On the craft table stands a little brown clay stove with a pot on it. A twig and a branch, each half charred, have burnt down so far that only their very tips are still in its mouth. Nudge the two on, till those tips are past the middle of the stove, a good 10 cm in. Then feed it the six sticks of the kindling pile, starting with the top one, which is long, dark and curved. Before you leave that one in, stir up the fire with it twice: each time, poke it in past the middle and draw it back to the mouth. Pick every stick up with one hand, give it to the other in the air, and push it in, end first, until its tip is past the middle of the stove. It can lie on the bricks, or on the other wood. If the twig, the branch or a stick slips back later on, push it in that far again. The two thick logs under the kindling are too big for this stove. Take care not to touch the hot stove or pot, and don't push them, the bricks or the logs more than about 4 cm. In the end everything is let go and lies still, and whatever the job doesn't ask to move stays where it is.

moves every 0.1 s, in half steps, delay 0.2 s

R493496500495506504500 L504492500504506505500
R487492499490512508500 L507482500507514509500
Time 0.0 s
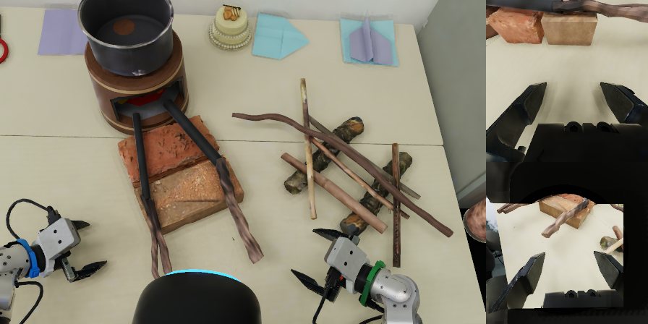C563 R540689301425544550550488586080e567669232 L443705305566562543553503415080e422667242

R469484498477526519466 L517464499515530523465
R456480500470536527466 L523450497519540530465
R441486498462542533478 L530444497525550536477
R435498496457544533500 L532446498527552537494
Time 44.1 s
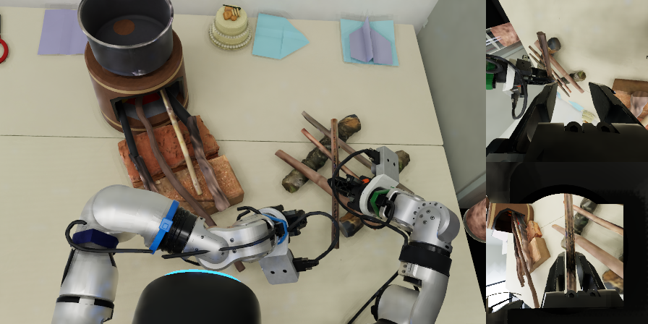C563 R551685333448563557577564498015e568655270 L532676311547577543415553499046e466637297

R449480512512488519490
R476484509508494510490
R495486509507500504490
R498488508505500503490
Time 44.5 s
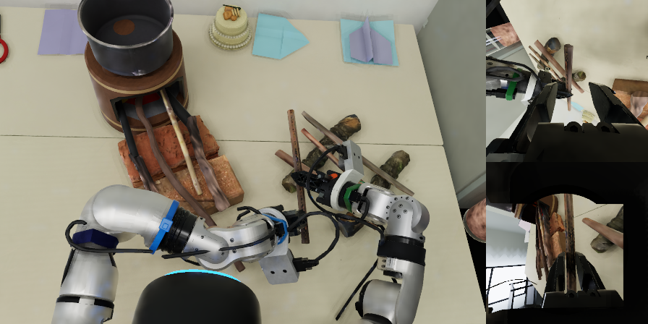C563 R535683334432550553565575512015e565659272 L532676311547577543415553499046e466637297

R500488507
R500490504
R501490505
R500490504
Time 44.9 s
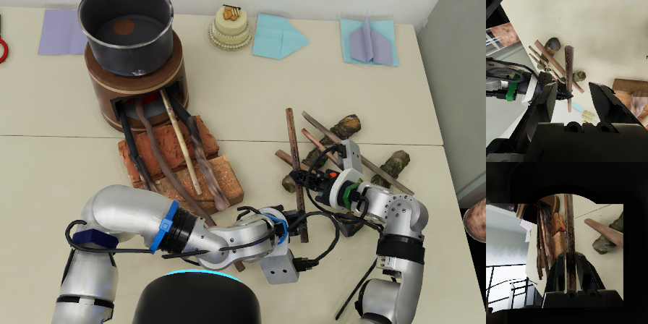C563 R535683335431550553564575513015e565659273 L532676311547577543415553499046e466637297

R500492504
R501494503
R499496502
hold
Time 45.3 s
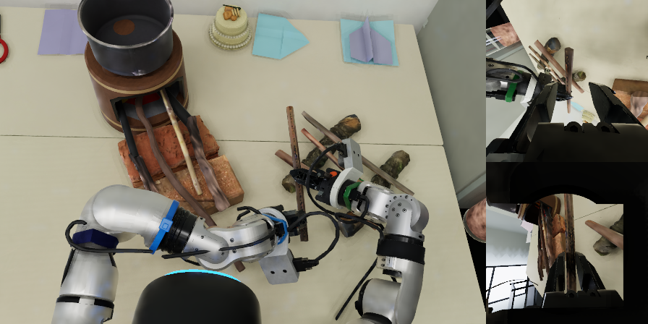C563 R535682335431548554564576514015e565659273 L532676311547577543415553499046e466637297

hold
hold
hold
L509508496500500496500
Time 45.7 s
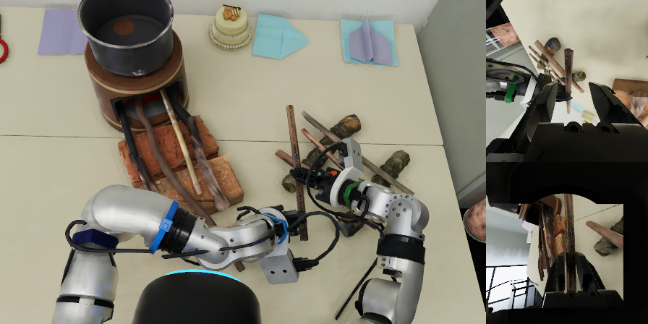C563 R535682335431548554564576514015e565659273 L532676311547577543415553499046e467638297

L516514493499500490500
L529526498499500486492
L538536506499498486492
L537536512500498488495
L528530519501498494500
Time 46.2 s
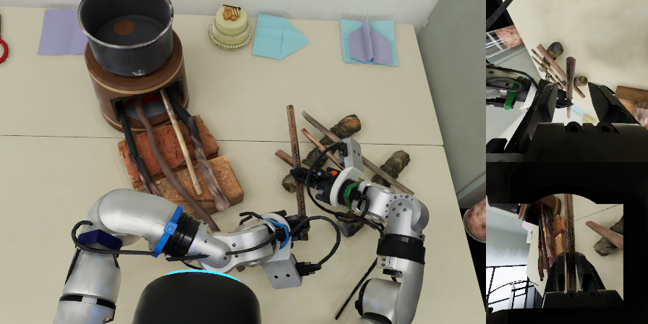C563 R535682335431548554564576514015e565659273 L535680309551575541418557498042e468641296

L515516518502498497462
L508508510503500499462
L502502504501500498475
L502500501501502498487
